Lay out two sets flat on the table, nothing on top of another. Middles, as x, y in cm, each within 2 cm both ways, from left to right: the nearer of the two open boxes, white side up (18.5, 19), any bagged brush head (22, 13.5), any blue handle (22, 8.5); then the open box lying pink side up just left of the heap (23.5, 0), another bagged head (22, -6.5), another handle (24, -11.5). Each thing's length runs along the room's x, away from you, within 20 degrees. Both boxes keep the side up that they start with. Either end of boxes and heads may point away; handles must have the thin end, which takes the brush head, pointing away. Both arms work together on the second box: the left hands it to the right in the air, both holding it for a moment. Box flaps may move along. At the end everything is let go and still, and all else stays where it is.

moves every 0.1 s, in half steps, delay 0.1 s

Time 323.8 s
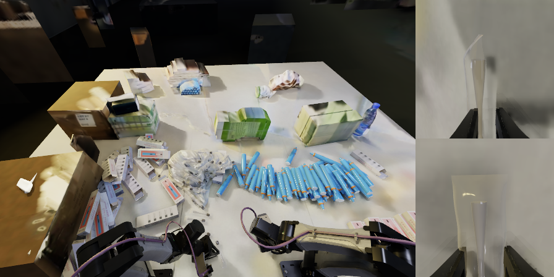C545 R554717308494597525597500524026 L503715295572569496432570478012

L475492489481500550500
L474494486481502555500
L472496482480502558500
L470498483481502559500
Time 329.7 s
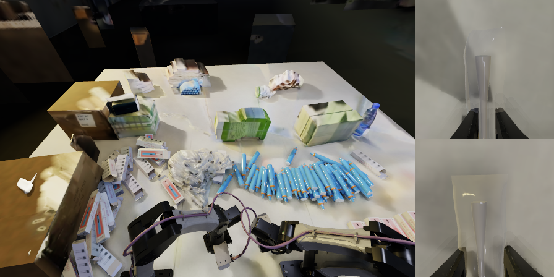C545 R554717308494597525597500524026 L505716297508596473405499469011

L501504502
L501508502
L500510500
L498512501
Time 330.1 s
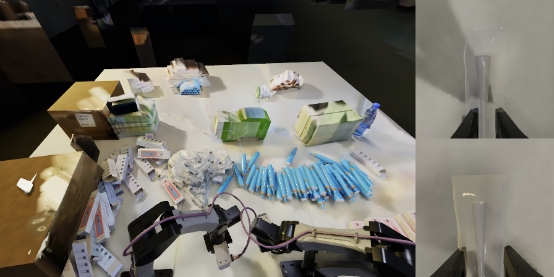C545 R554717308494597525597500524026 L506716297509596474405500469011

L497510499
L497510499
L497510499
L497510499
L497510499
L497510499
L497510499
L497510499
L496506500500502500514
L496502500500502500514
L495494498500502500509
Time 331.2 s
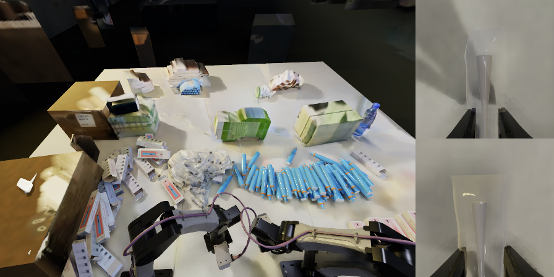C545 R554717308494597525597500524026 L506716297509596474405501469019

L495484498
L496474500
L496466500
L498466501
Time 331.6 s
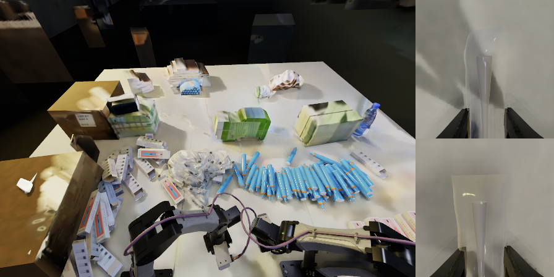C545 R554717308494597525597500524026 L505716297508596474405499469024

L503466503
L506468504502502495495
L506470504504502494495
L507470506504502494491
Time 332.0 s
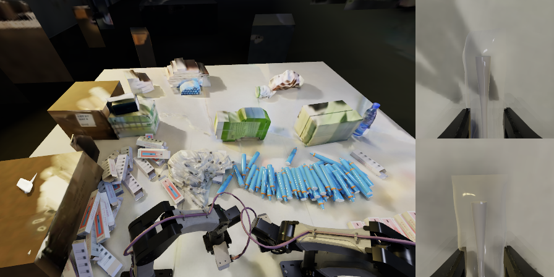C545 R554717308494597525597500524026 L504716296506596473405497469021

L507472506504502494491
L506472504504502494492
L509472505503502492494
L509472505503502492495
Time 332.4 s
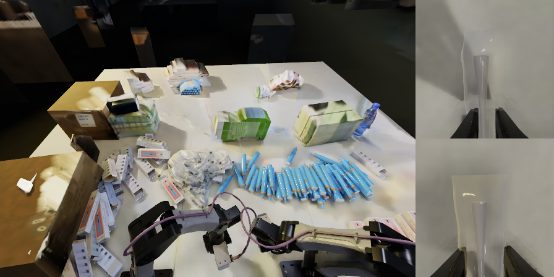C545 R554717308494597525597500524026 L504716296506596473405497469011

L509472505503502492495
L509472505503502492495
L509480505503502492506
L509490505502502495500
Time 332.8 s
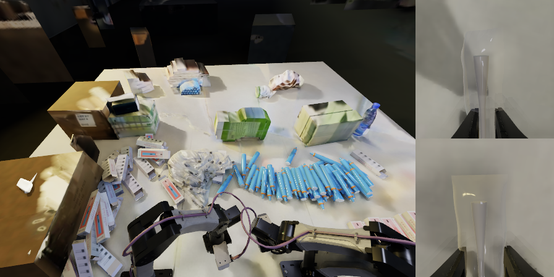C545 R554717308494597525597500524026 L505715296507596473405498469011

L505500502
L503510501
L503514503
L503518501
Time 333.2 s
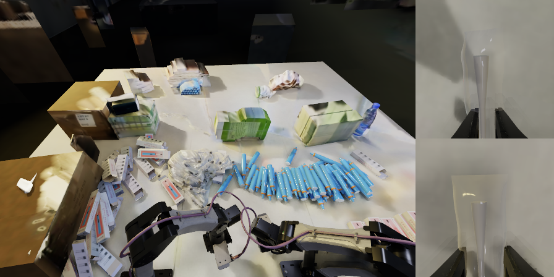C545 R554717308494597525597500524026 L505714297508596474405500469011

L500522500
L497524499
L494526496
L491524495
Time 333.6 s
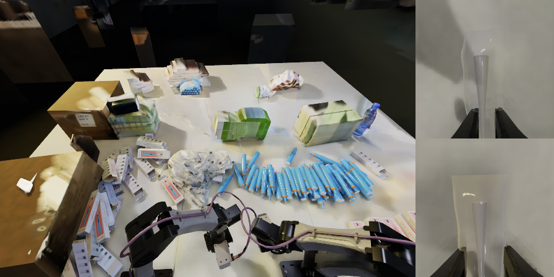C545 R554717308494597525597500524026 L507714297510596475405502469011

L491522495
L491520495
L490520493
L490520493
L491520495
L489520494
L489520494
L489520494
L490520493
L491518495
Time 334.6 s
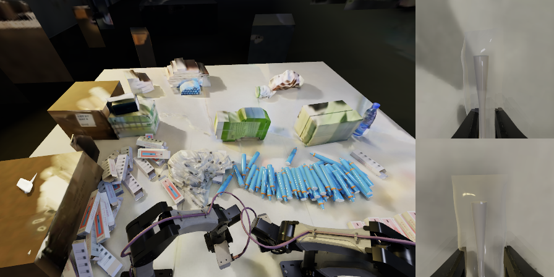C545 R554717308494597525597500524026 L507715297510596475405502469011

L491516495
L494512496
L494512496
L494512496
L494512496
L494510496
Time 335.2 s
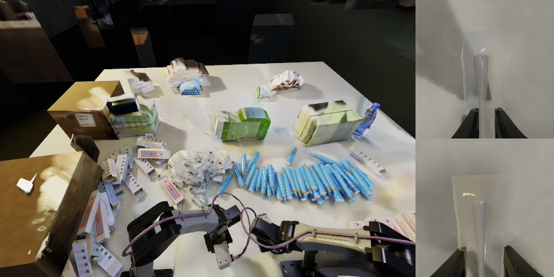C545 R554717308494597525597500524026 L506716297510596475405502469011

L494510496
L494510496
L494508496
L494508496
L494508496499498503518
L492508497499498503518
L492508497499498503512
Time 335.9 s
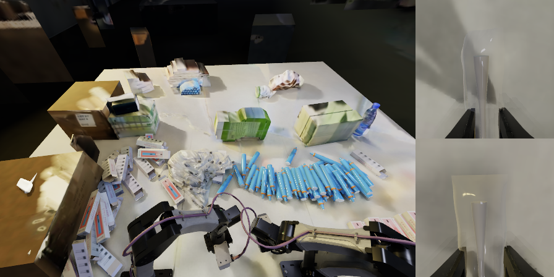C545 R554717308494597525597500524026 L506716297510596474405502470021

hold
hold
hold
L500490500
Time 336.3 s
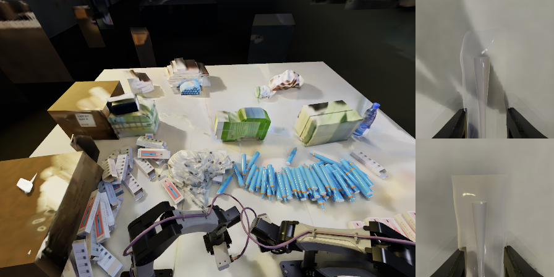C545 R554717308494597525597500524026 L505717297509596474405501470027

L500482500
L501464502
L501446502
L506448504
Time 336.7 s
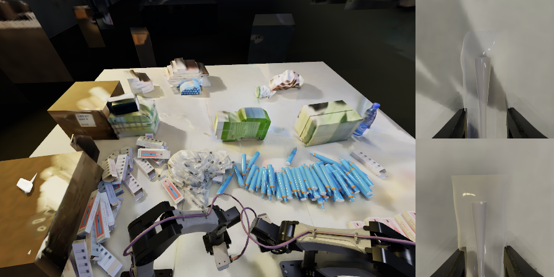C545 R554717308494597525597500524026 L505716296507596473405499470027

L509454505
L506466504
L506474504
L507474506
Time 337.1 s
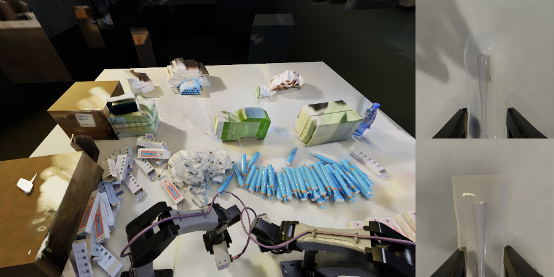C545 R554717308494597525597500524026 L504714296507596473405498470027

L510474507504500494500
L510474507504500494500
L510474507504500494500
L511474506504500494500
L511474506504500494500
L511474506504500494500
L510474507504498494500
L510474507504498494500
L510478507504498494500
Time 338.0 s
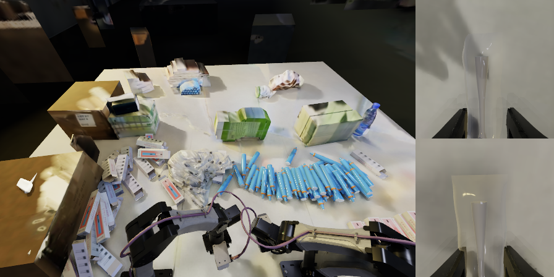C545 R554717308494597525597500524026 L504713296507596473405498470027

L509482505
L509482505
L509482505
L507482506
L507484506
L507484506
L509484505
L509484505
L509484505
L509484505
L509484505
L506484504
L503488503
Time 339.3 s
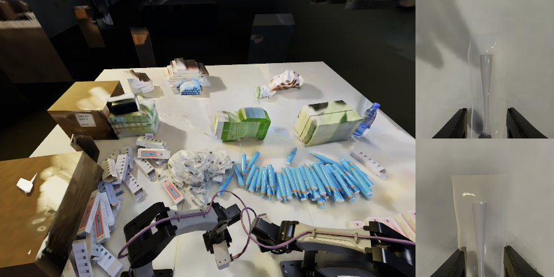C545 R554717308494597525597500524026 L505711296508596474405500470027

L501494502
hold
hold
hold
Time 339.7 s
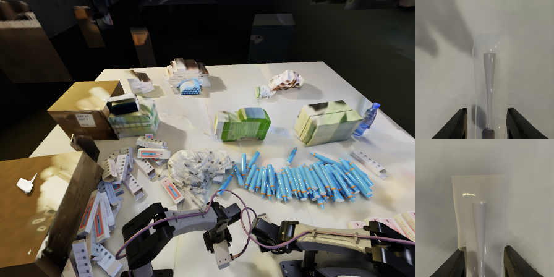C545 R554717308494597525597500524026 L506710297509596474405501470027

L491500495500500500495
L483500492500500500495
L481502491499500503491
L481508491499500503491
L486516493499500503491
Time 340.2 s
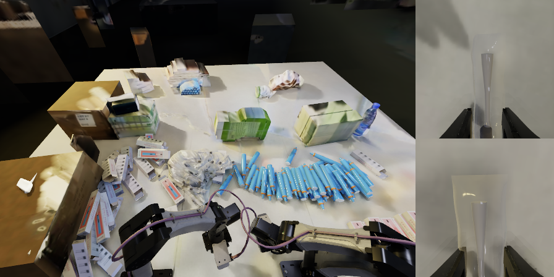C545 R554717308494597525597500524026 L505709296510596475405502470019

L486520493499500503492
L491524495499500503494
L494526496500500500495
L495524498499500503495
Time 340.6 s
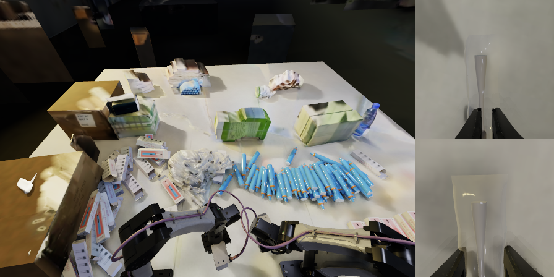C545 R554717308494597525597500524026 L504710296510596474405502470006

L492528497
L492532497
L492532497
L489534494
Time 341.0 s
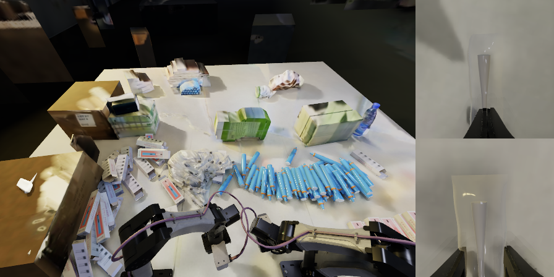C545 R554717308494597525597500524026 L504711296511596475405503470000

L486534493
L484536494
L484536494
L486532493
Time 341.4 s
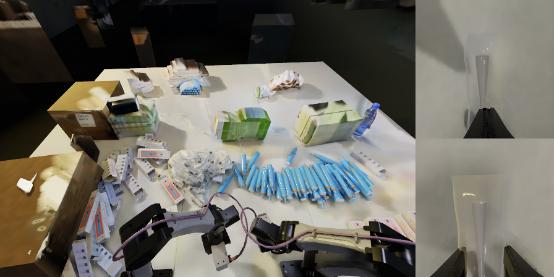C545 R554717308494597525597500524026 L504713296511596475405503470000

L489528494
L489526494
L489524494
L487524495
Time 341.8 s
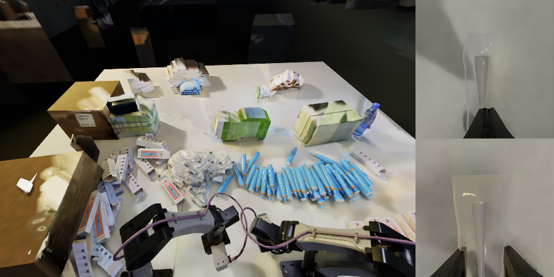C545 R554717308494597525597500524026 L504713296511596475405503470000

L486524493498500505500
L486524493498500505500
L486524493498500505500
L489522494
L489522496
L489522496
L487522495498500505500
L489522494496500506500
L487522495496500506500
L489520494496500506500
L489520494498500505500
L489520494496500506500
L489520494496500506500
L489520494496500506500
L489520494496500506500
L489520494496500506500
L489520494
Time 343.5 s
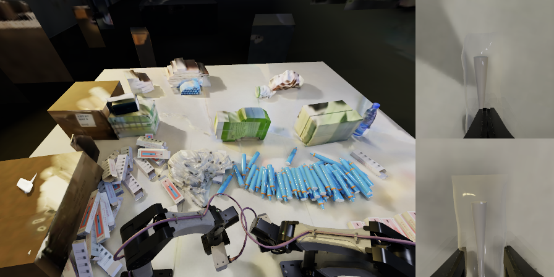C545 R554717308494597525597500524026 L504714296511596475405503470000

L489516496
L489512496
L491512495
R500476500 L491490495
R500454500 L491468495
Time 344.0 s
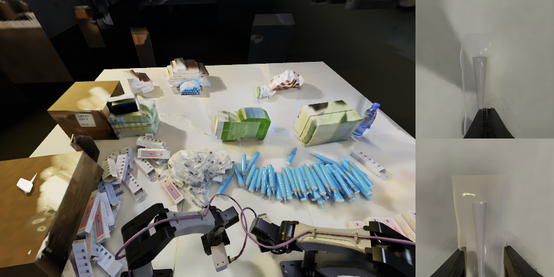C545 R554717308494597525597500524026 L504715296510596475405502470000

R497426503500502500500 L489440496499496503500
R499412503500506500500 L491414500499492503500
R500416509498514496520 L482400513502476499540
R500422515497524493520 L468402521504462498540
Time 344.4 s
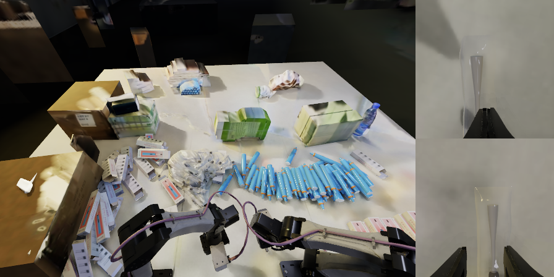C545 R551706310490596527597503523030 L503709295509596474405500468007

R490444535496530491511 L442428531501450502540
R480460553498534490500 L426452536499446503538
R473478565498534492500 L416474539498444505530
R466484571502534495500 L414486538498446505512
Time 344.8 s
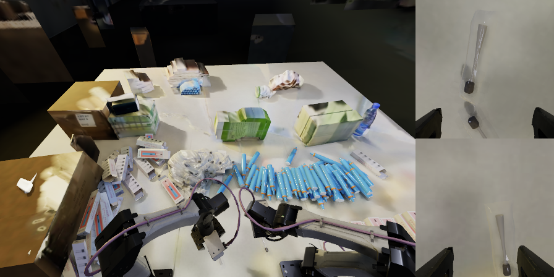C545 R547697316496596526600502510045 L495698301516596478416502446070

R459484574503534497500 L420486537501446502500
R456484577505534497500 L424486540503448501500
R455484578505534497500 L424486541503448501500
R458486577505534497500 L425488543503448501500
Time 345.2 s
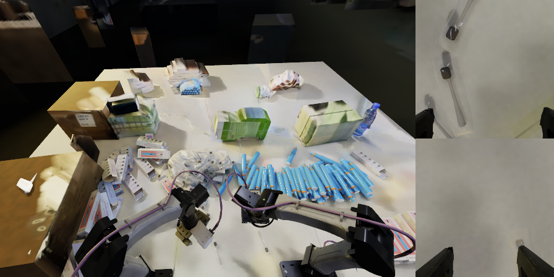C545 R539695327501596527600501494045 L482697308521596483435500424076

R460486576504534498500 L423490542503448501500
R462488575503534497500 L422490540503450501500
R465488576502534495500 L424488540503450501500
R465490573501536493500 L424488540503450501500
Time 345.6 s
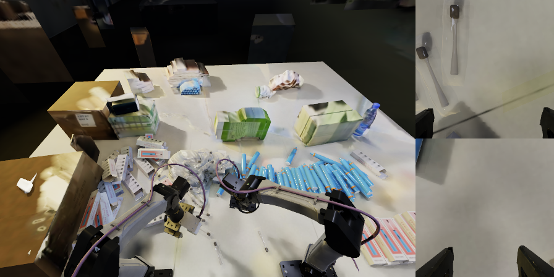C545 R530693340504596528597502478045 L470696316524596490461500408076

R466490571501536493500 L424488540501450502500
R470492569501536493500 L424490540502450504500
R472492568500536491500 L424488541502450504500
R474494567498536490500 L426486545503452503500
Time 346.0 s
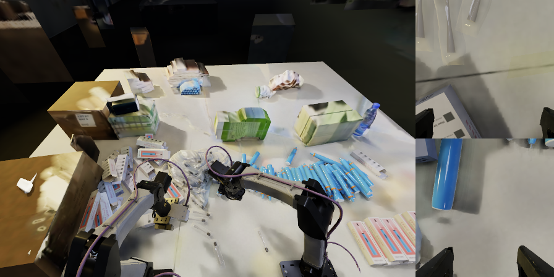C545 R521690352508596528593504462045 L457695323525597496488499401076

R491500544498526490500 L451486536505466502500
R498502534497524488500 L457486535505470502500
R504504527494522487500 L460486534505472502500
R493500536497522488500 L457486540505470502500
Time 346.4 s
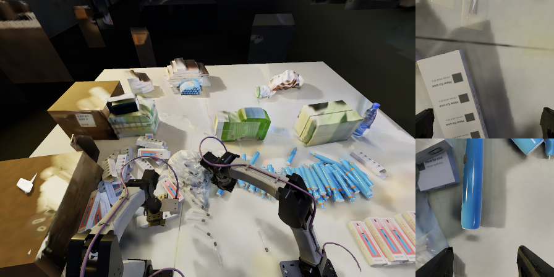C545 R515689361511596527587504451045 L448695327525597501508499400076

R504506527497518488500 L465486534505476502500
R512510516496516486500 L472488530505482502500
R515508513494512487500 L475488527505486502500
R508506516497510488500 L473488528505486502500
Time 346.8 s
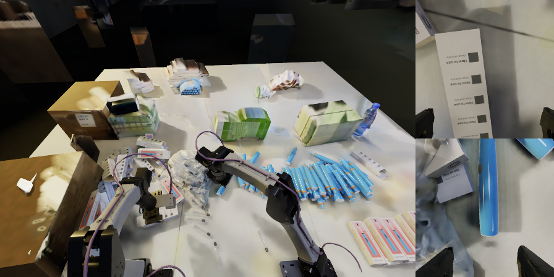C545 R511688366513595527583504444045 L443694330524597503520498402076

R509508516497510488500 L477488526505488502500
R512512512495508489500 L479488525505490502500
R514512511495508489500 L480488523505492502500
R512512512495508489500 L480488523505490502500
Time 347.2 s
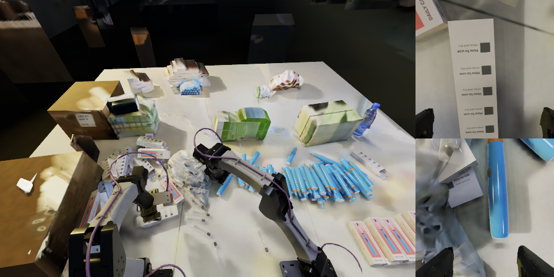C545 R509687369514595527581504442045 L440694332524597504526498403076

R512512512495508489500 L481490520505492502500
R515514504495506489500 L484490518505494502500
R521516497494504487500 L490490516505496502500
R523516494494504487500 L493490514505498502500
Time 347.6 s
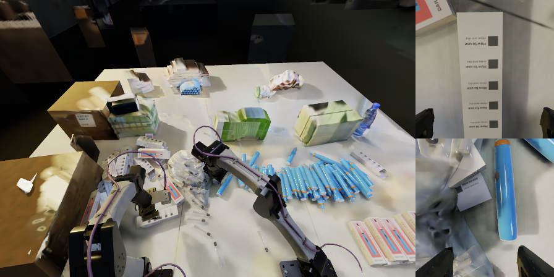C545 R508687371514595526580505440045 L438694333524597505529498404076

R519516498495504489500 L493488514507498501500
R518514501498502490500 L493488514507498501500
R516514501498502490500 L493488514507498501500
R516516501498502490500 L493488514507498501500
